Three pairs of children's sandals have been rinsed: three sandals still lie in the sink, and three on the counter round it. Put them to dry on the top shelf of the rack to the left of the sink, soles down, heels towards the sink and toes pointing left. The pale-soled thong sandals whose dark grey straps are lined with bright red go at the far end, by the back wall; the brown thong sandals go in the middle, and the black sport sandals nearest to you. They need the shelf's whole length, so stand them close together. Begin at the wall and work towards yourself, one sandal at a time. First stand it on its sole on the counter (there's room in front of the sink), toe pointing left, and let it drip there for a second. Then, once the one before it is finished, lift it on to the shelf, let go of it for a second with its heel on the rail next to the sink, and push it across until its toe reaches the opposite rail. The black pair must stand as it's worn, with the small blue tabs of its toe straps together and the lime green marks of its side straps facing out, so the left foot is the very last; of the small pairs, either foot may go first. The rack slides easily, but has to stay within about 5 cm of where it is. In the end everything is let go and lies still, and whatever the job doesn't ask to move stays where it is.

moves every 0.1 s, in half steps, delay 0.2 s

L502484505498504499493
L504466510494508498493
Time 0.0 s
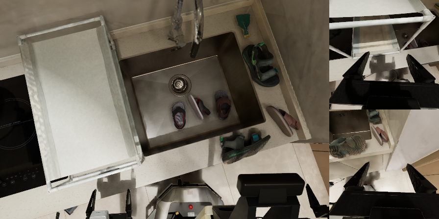C581 R631677215499553585600497503095 L464674214498549587600496505095

L511442520491514496500
L513426527489516495500
L516422541484520496500
L517424553483524495500
L522444563480522496500
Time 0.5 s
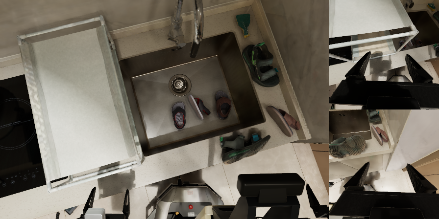C581 R631677215499553585600497503095 L466662218506554584600493497088

L528464568480522496500
L525480560481516499500
L538490561481518499500
L541496564480514501500
L543500565482512501500
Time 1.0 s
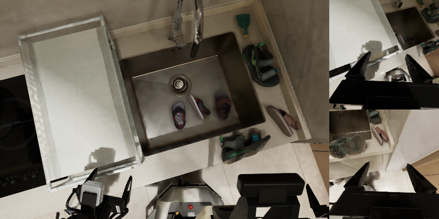C581 R631677215499553585600497503095 L470650231521564574598489482088

L546506562483508504500
L553510561482508506500
L572512556481516503500
L564520554484506508500
L566526551485504509500
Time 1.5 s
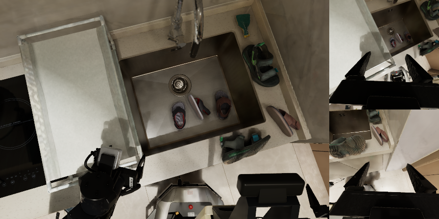C581 R631677215499553585600497503095 L480649245524573565597488478088

L572530547484506508500
L546524530489504506500
L543532526490500509500
L547538528489496511500
L560546533487498512500
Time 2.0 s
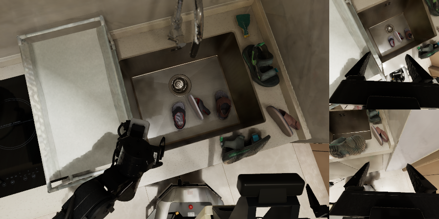C581 R631677215499553585600497503095 L492654256520580557597492478088

L559560531485498511500
L554566526485496511500
L548570524486496514500
L533546515490498509500
L530550512490498509500
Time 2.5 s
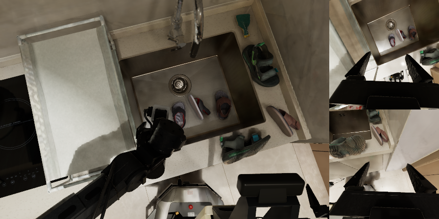C581 R631677215499553585600497503095 L503665262511586549599497484088

L532558517490494509500
L537570520489492511500
L526552511490496509500
L524554510491496507500
L524560514493494508500
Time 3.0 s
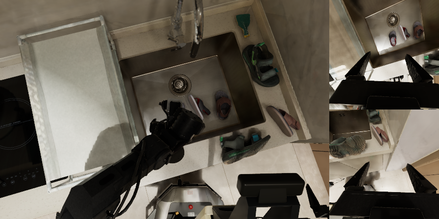C581 R631677215499553585600497503095 L510677266502591542599503489088

L531574515489492511500
L522556509491496507500
L520556508493498508500
L521564511493494508500
L527576513491492507500
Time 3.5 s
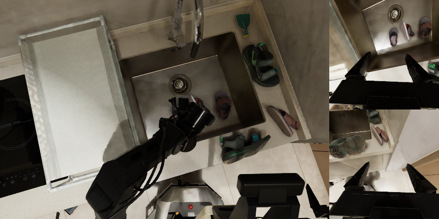C581 R631677215499553585600497503095 L515689269495593536599508494088

L517556505493496506500
L516558504493496506500
L520564508493494506500
L523576512493492508500
L516558504493496506500
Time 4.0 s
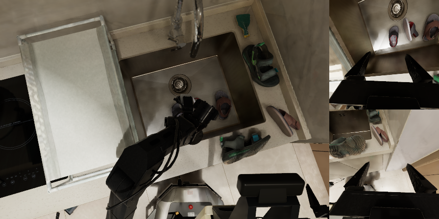C581 R631677215499553585600497503095 L519702271490594531599511499088

L514560503493496506500
L515566506493494506500
L520578510493492506500
L513560501494496504500
L511562500494498504500
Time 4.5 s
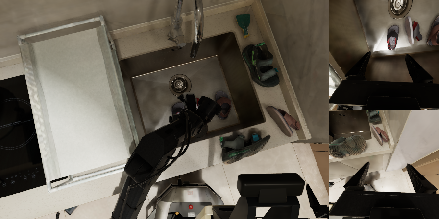C581 R631677215499553585600497503095 L523716274484595527599515505088

L512568507496494505500
L513574510495492502500
L509562499494498504500
L505552498494498504500
L506544500
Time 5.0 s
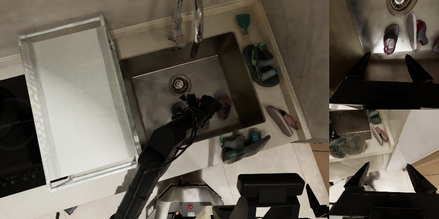C581 R631677215499553585600497503095 L526730276481595523598518509088

L505540504500496500500
L503536503
L504530502497498501500
L504522502
L504520502
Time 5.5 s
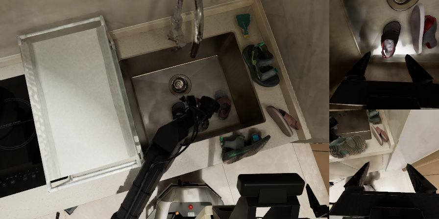C581 R631677215499553585600497503095 L527738276479596520598519510088

L502520501498498499500
L501520503
L501518503
L502512501
L502506501
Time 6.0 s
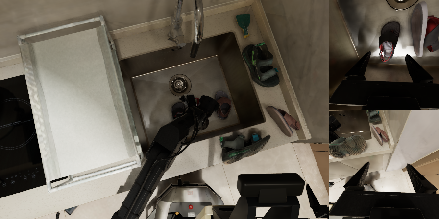C581 R631677215499553585600497503095 L527742277479596519597519511088

hold
hold
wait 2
L496516500499498502500
L491530501
L487542499
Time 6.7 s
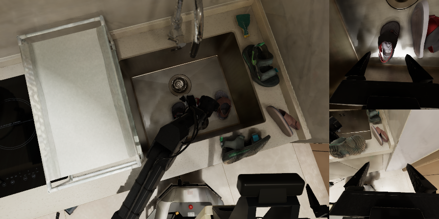C581 R631677215499553585600497503095 L527744277479596519597519512088

L489542500
L491536501
L494528500
L494522500
L497518503
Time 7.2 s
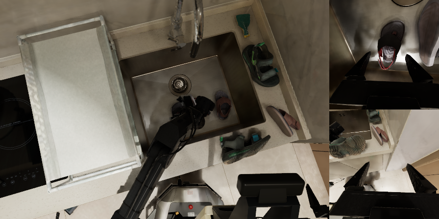C581 R631677215499553585600497503095 L525752277478596519597520513088

L497516503
L497516503
L497516503
L498516504
L499510502
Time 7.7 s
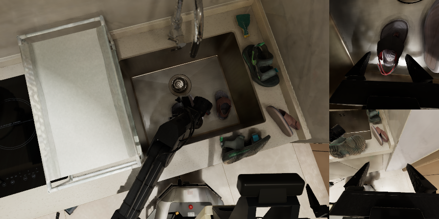C581 R631677215499553585600497503095 L524755278477596518597521512088

L500504500
hold
hold
hold
L502500501500502500460
L502500501500500500460
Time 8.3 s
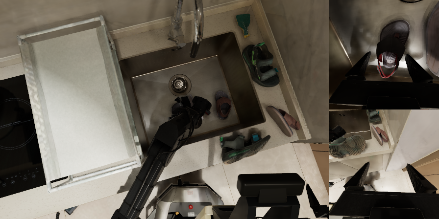C581 R631677215499553585600497503095 L524757278477596518597521513088

L500500500500500500460
L500498500500500500460
L500498500500498500460
L500500500500500500460
L500478500
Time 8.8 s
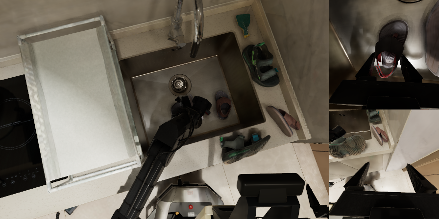C581 R631677215499553585600497503095 L524757278478596518597520512059

L499456502
L510438497504494502490
L524428495508488501490
L533422483509480499490
L532418479511472500490
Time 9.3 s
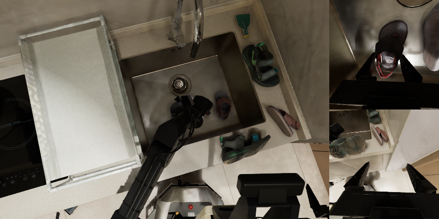C581 R631677215499553585600497503095 L523751277475595518596522516059

L522418483510468497490
L516420487509466493490
L504426491507466492490
L498428495508466490490
L493428495507466488490
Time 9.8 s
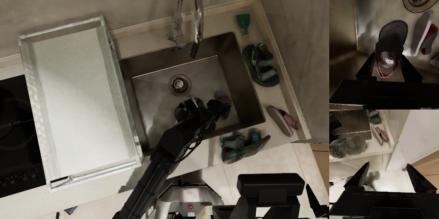C581 R631677215499553585600497503095 L528734271471594516588519544059

L492428494505466487490
L493452497503480493490
L499476502
L501492498
L502498496
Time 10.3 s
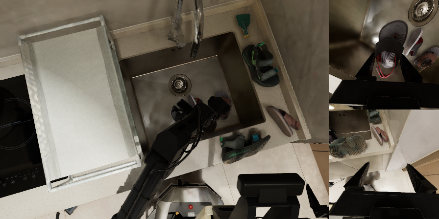C581 R631677215499553585600497503095 L526721271474596514575511565059

hold
hold
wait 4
L499478502
L499456502
L499440502502492496490
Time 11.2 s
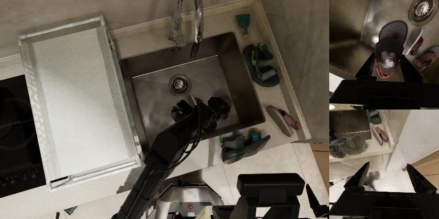C581 R631677215499553585600497503095 L526720270474596513575512565059

L496434500503484493490
L489438495501476492490
L484442491500470489490
L486450488500468489490
L483454482498466488490
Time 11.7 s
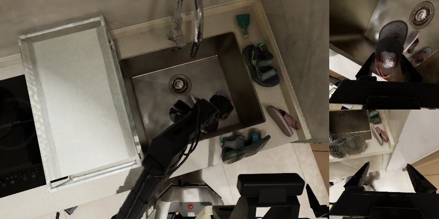C581 R631677215499553585600497503095 L525708268476597509566509575059

L486462475496466490490
L486466471495466491490
L490470466494466493490
L492472462493466495490
L495476459492468494490
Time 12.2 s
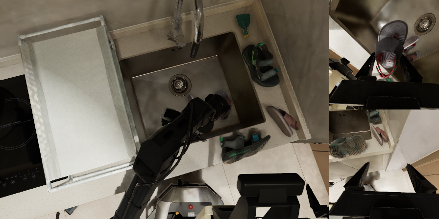C581 R631677215499553585600497503095 L522699262483599499539507592059

L496478457492468494490
L496480457492466494490
L498480458492466494490
L498482458491466496490
L499484456491468496490
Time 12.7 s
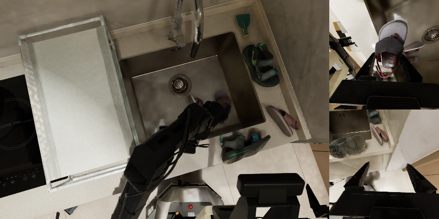C581 R631677215499553585600497503095 L521695251490599487508514599059

L500488457489468495490
L500488457489466495490
L501496461491468496490
L500500463491472496490
L498514473494480500490
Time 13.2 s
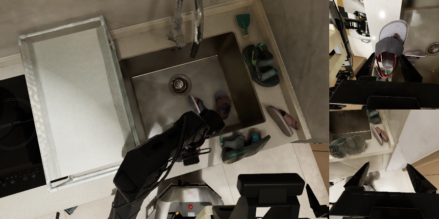C581 R631677215499553585600497503095 L522692239499597475477524594059

L499524482496488500490
L500522489496492498490
L498520495
L496520500
L497520503
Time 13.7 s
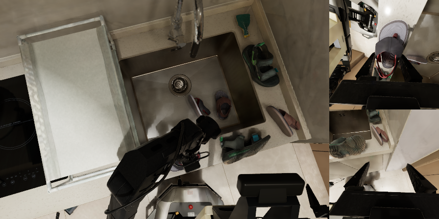C581 R631677215499553585600497503095 L523696234504596471465529589059

L497518501
L497518501
L498520499
L498518499
L498512499
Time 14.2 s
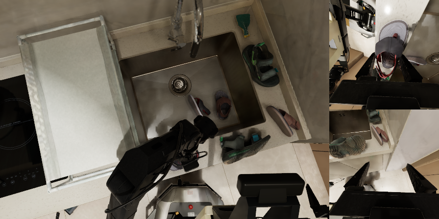C581 R631677215499553585600497503095 L523699234505596472464528589059

L497508501
L499504502
L499504502
hold
L500504500
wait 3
L500502500500500500530
L500500500500500500530
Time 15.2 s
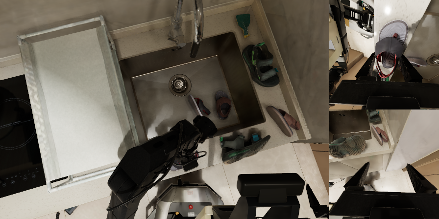C581 R631677215499553585600497503095 L522701234505596471464529589059

L499500502500500500524
L499498502500500500505
L499476508
L500454515
L499446517505502498500
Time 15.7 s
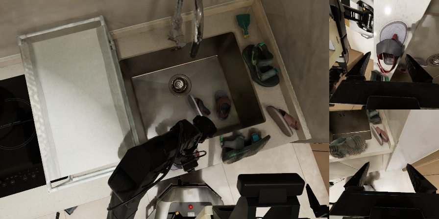C581 R631677215499553585600497503095 L522701234504595470464529589088

L499444517510506496500
L498454510515516495500
L500466506519522495500
L498478499523526496500
L498486495525530497500
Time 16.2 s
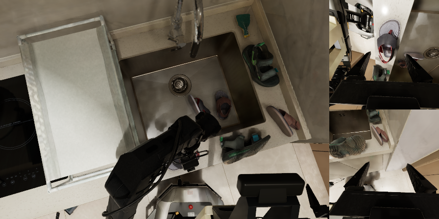C581 R631677215499553585600497503095 L521691238503597476471524593088

L497492490523530496500
L497494490523530496500
L497496490525530497500
L498496488523530496500
L497498486522530498500
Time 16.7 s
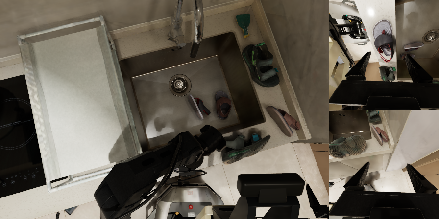C581 R631677215499553585600497503095 L521690237501600497498503600088

L496498488524530499500
L496498488524530499500
L496498488522528498500
L496498488522528498500
L496498488524530499500
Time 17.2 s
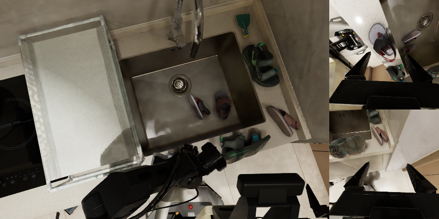C581 R631677215499553585600497503095 L521691235502598517526483595088

L495498485523530501500
L495496485523530501500
L495496487523530501500
L492496488523528503500
L488498487523528503500
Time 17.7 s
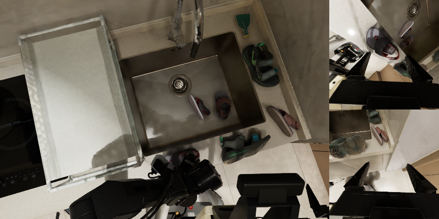C581 R631677215499553585600497503095 L520691233508593536551465579088

L488498487523530503500
L484496487524528505500
L484496487523526507500
L483496484522526509500
L484498487521524511500
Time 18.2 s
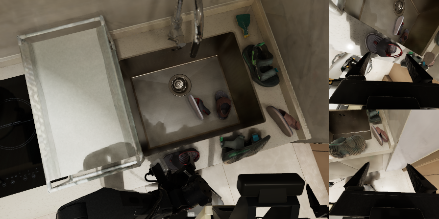C581 R631677215499553585600497503095 L518691230515584551571455554088

L489498491512514507500
L491500490512514507500
L491498490519518512500
L492502488513514510500
L493504484512516513500
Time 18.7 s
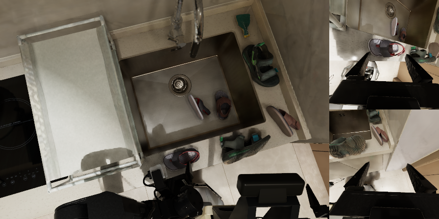C581 R631677215499553585600497503095 L515690229518577562583455532088

L493502484518520520500
L497504486512514513500
L500506489504506506500
L500502496
hold
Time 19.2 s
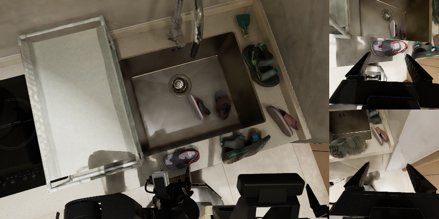C581 R631677215499553585600497503095 L514690226517571568591462517088

hold
hold
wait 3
R496496509495498502460 L500500500500500500466
R493490517490494503460 L500500500500500500466
R484486534483488504460 L500500500500500500480
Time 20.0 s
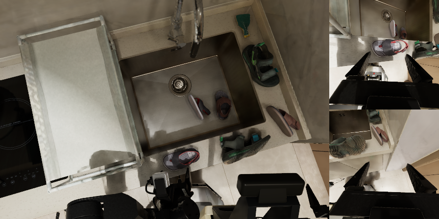C581 R631677215499553585600497503088 L514691226517571568591462516081

R478484547478484506466
R471492560476484505479
R460498566475480507493
R483504543482492501500
R480508544487492501500
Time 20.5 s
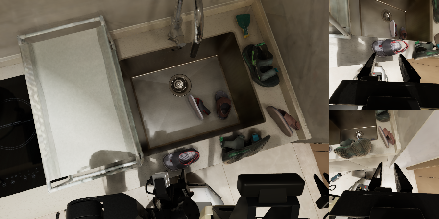C581 R626673225488564576599503514029 L514691226517571568591462516054

R471508555486490503500
R466508551486488503500
R464514550487490501500
R458516554488490502500
R454518559488490502500
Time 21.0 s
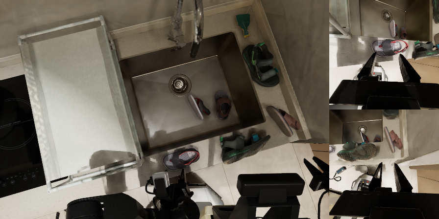C581 R619675236481572566598506521028 L514691226517571568591462516054

R455524557488492502500
R450526558491492501500
R449526557489492500500
R463520537491494501500
R466522536494496500500
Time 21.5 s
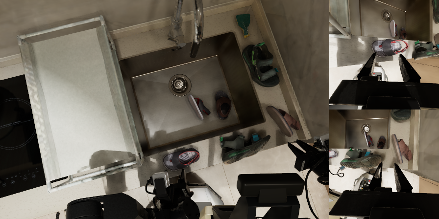C581 R609679250476577559596509528028 L514691226517571568591462516054

R457526541494494498500
R446530552494494500500
R462524534496496500500
R463526532496496498500
R454530538496494498500
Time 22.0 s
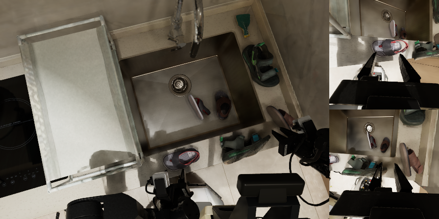C581 R599684260474580554594510531028 L514691226517571568591462516054

R444536546496494500500
R462528530
R463530528496496498500
R454534533497496497500
R445542540497494497500
